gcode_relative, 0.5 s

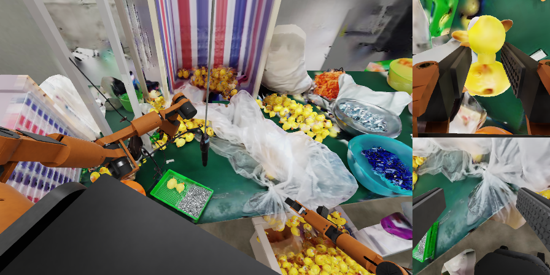R 455 -120 173, 56 47 -68, 7 -85 -53, 72. L 527 531 92, -6 35 -93, -2 -94 -35, 32. Base. Head 29 48. Camera 49 29 865, 59 31 -75, 48 -88 1

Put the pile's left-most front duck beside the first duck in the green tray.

T1 G91 G1 X0.0 Y0.0 Z0.0 A0.0 B0.0 C0.0 S72.5
T2 G91 G1 X-74.8 Y-63.8 Z0.5 A-11.6 B6.6 C-30.3 S0.0
